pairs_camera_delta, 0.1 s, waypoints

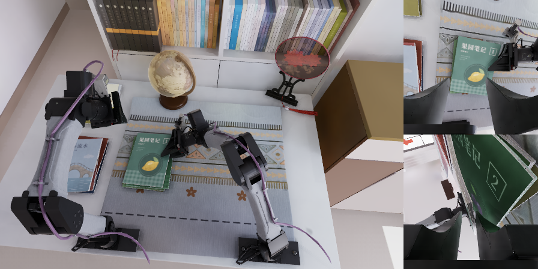R -149 81 1008, -92 32 25, 39 52 76, 22. L -289 -47 843, 17 -9 98, 97 -15 -18, 59. Camera 966, 2 -50 -87

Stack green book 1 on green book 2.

R: position x=+0 y=-6 z=+5 rotation rx=+5.4 ry=+5.0 rz=-2.1 grip=+1 | L: position x=-40 y=-1 z=+0 rotation rx=-0.5 ry=-11.3 rz=+7.0 grip=+1
